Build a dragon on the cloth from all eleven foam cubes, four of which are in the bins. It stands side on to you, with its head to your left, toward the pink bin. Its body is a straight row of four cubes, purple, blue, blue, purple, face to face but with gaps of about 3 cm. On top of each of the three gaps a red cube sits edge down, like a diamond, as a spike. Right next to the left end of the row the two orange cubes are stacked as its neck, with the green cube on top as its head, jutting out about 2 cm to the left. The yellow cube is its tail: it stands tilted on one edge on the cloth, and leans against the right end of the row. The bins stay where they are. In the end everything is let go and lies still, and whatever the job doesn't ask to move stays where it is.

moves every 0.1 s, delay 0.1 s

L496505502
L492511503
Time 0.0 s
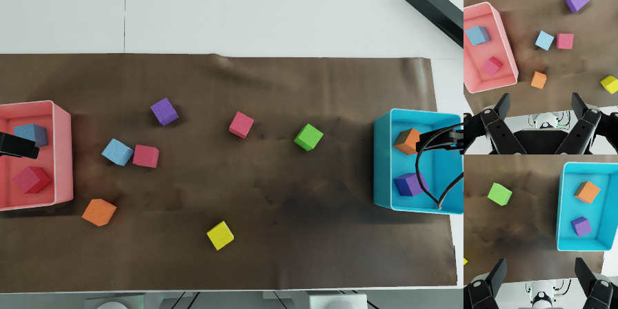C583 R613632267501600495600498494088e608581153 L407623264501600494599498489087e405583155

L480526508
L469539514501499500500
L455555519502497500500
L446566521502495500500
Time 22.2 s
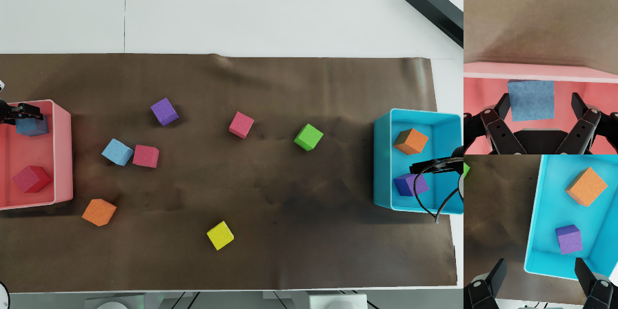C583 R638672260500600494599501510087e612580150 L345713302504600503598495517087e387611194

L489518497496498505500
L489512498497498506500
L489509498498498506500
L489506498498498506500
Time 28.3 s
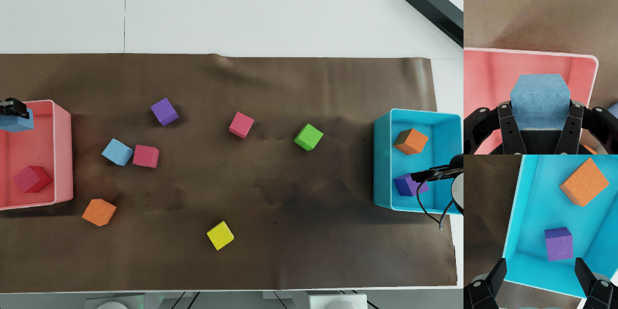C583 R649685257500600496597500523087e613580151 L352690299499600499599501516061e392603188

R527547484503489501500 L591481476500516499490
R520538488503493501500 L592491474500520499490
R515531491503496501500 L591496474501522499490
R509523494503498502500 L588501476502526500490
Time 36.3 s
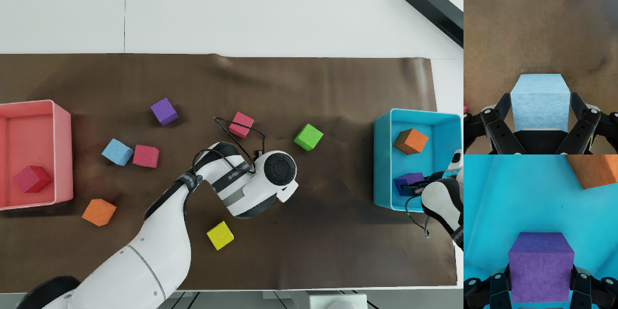C583 R660717250500600500593500536061e617584163 L530721259499600501505501400087e443614187

hold
R500493500 L499495500
R500486500 L499491500
R499466500 L498478500
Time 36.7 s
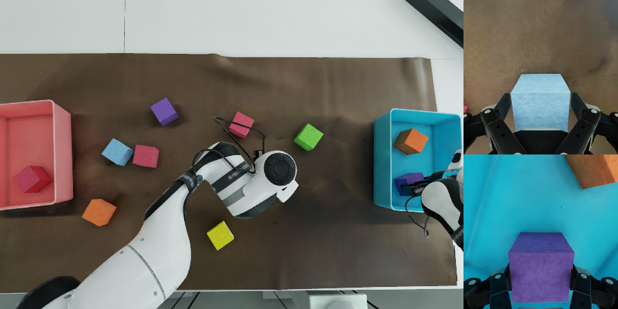C583 R661716250500600500593500536061e617584162 L530720259500600501505501400087e443613187

R498446499 L496467500
R489427498500498500490 L487460505498502501500
R481415496501496499490 L479457508498503501500
R462420495501491499490 L466462517497508500500
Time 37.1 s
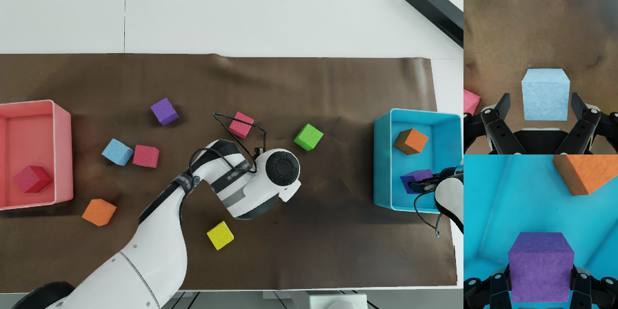C583 R660704252499600499593502535061e616583158 L529712261499600503505503400087e442611185

R447430496501487498490 L456469523496512500500
R429450497501481498490 L446479529495518499500
R418466499500476498490 L442487530495523499500
R412483499500471498490 L441495529494527498500
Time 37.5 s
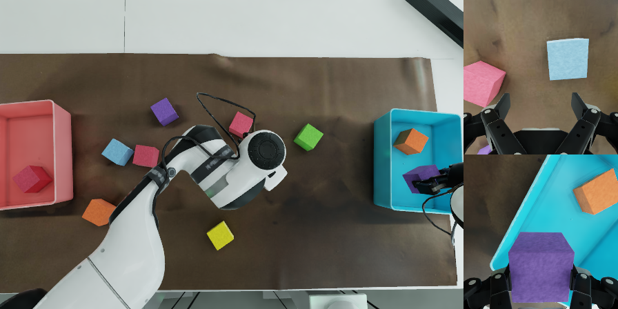C583 R644684254498600500588502547061e612579146 L516702272497600505494505400087e436607185

R411494498500467497490 L442499526494530498500
R414503496501463498490 L444502524494532498500
R416508495501460498490 L446503524494534498500
R419512495501459498490 L448505524495534497500
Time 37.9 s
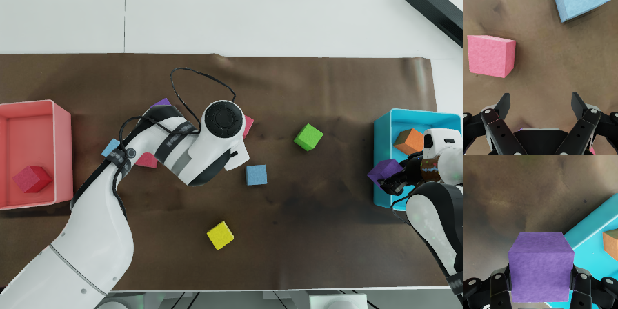C583 R615682257499600499570502572061e609579143 L497701284496600504466503406087e428606188

R419516498502459499490 L449507526495534497500
R418521502502460499490 L449509528495533497500
R418525505502461500490 L449512531496533497500
R417532507502464500490 L451513534496530496500
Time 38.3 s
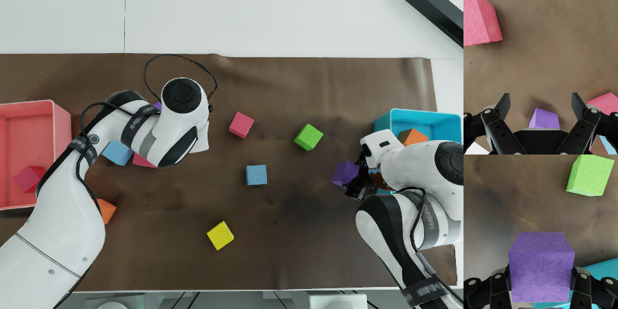C583 R589685256500600498537502593061e605579145 L478701294496600503437500422087e421607191

R417535510502466500490 L452514537497527496500
R423541511502472500490 L457513537497521496500
R430546513502476500490 L462513535498517496500
R449547512501483500490 L471511529498512497500
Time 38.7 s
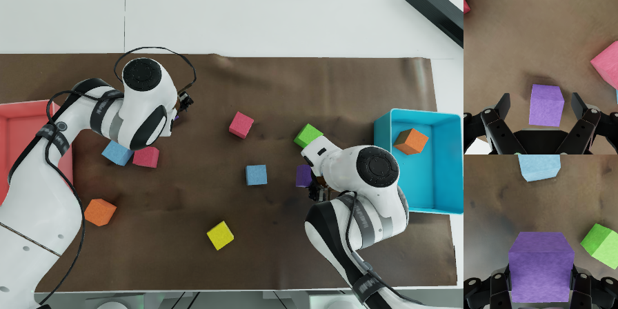C583 R564695256500600499508501600061e601581153 L461704304497600502421499439087e415610195

R466547512502487499490 L477509523498509497500
R483537511502491499490 L485507517497507498500
R493527510503493499490 L490505512497505498500
R498514508503494499490 L495504508497504498500
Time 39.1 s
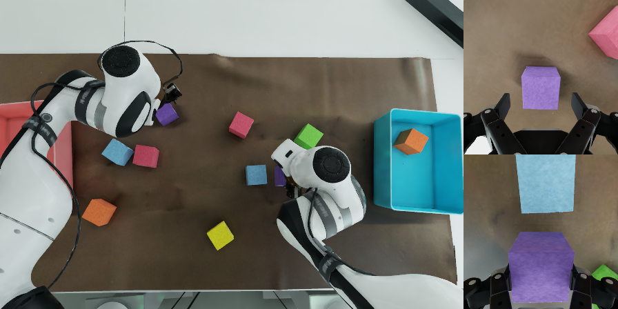C583 R553709258499600498498502600061e596585164 L452706311499600503417500444087e412613198

R500504506503495499490 L499504505498504498500
R500498505503495499490 L500504502498503498500
R500497504503496499490 L500504501498503499500
R501497504503496499490 L501504500498503499500
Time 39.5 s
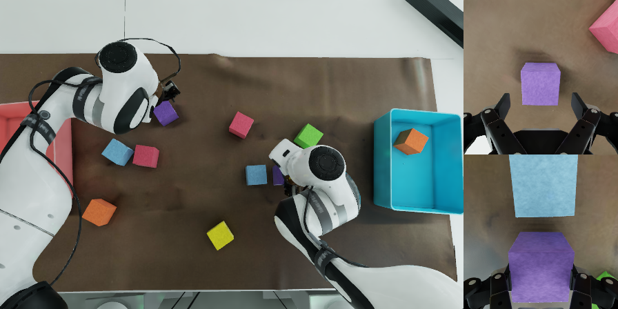C583 R552712258499600498497502600061e595586166 L452706312499600502417500445087e412615199

R501498503503496499490 L501504500498503498500
R501498502502496499490 L501504501498503498500
R501499501502497499490 L500503501
L500502501
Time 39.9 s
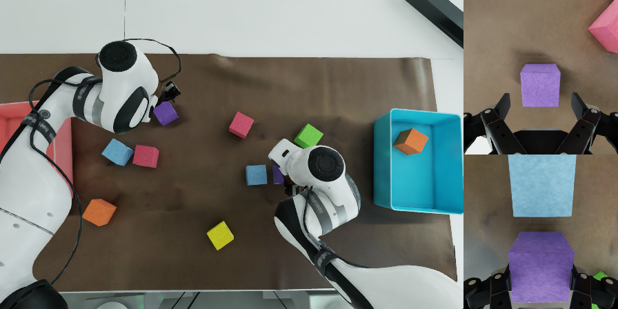C583 R552712259500600499494501600061e595586166 L452706312500600501416500446087e412616200

hold
R502499498
R502500498 L501499499
R502500498
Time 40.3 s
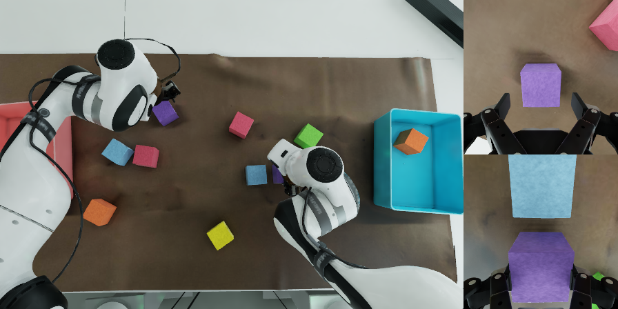C583 R552712260500600500493500600061e595586166 L452707313501600500415501447087e411617201

R502500498
R501500498
R501499498
R501499498
R501499498
R500499498
hold
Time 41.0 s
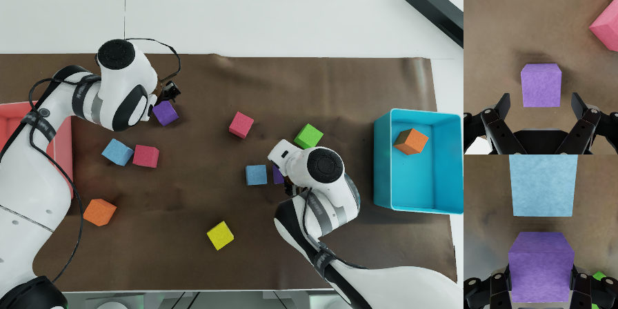C583 R552712260500600500493500600061e595586166 L452707313501600500415501447087e411617201

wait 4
R500502500 L500503499
R500504500 L500506499
R500509500 L500517499
R501514500 L499526499
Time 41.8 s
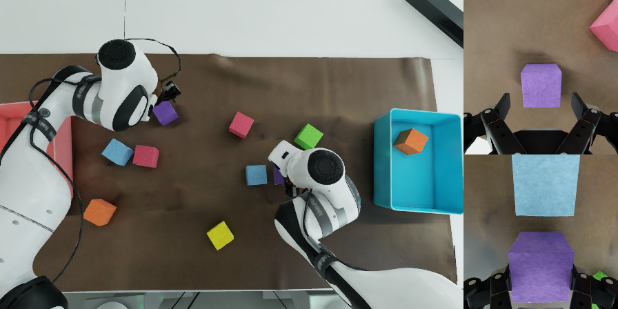C583 R552712259500600500493500600061e595586165 L452707312500600500415500447087e411617201

R501516501 L500532500
R500518502 L502534503
R500517503 L503529505
R499515504 L503522505
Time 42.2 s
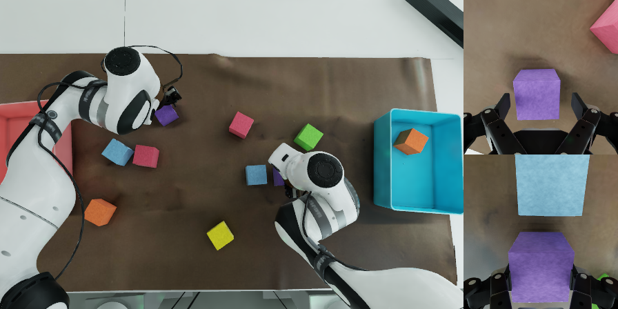C583 R553715258500600501493499600061e595586166 L451714311499600499415499448087e411618202

R499512505 L502514505
R499509505 L502508505
R499507505 L502505505502498499500
R499506505 L502504505502498499500
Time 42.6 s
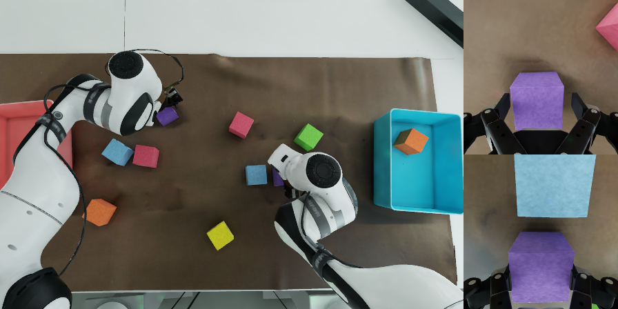C583 R553716258500600501493499600061e595587167 L451718311500600498414499448087e411620203

R499506505 L502504505502498499500
R499506505 L502504505502498499500
R499504505 L502505504
R498502505 L502504503
R498500505 L501503501
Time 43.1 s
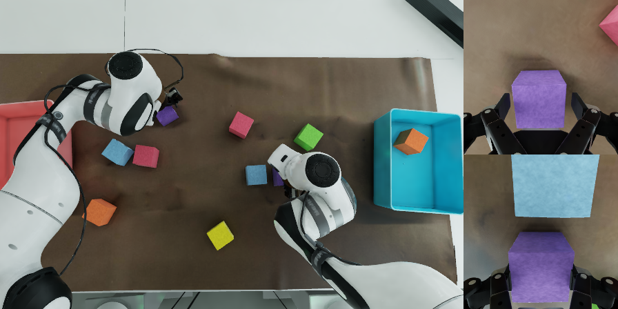C583 R553718258500600500493500600061e594587168 L452718312500600500415500448087e411620203

R498500504
R499500502
hold
hold
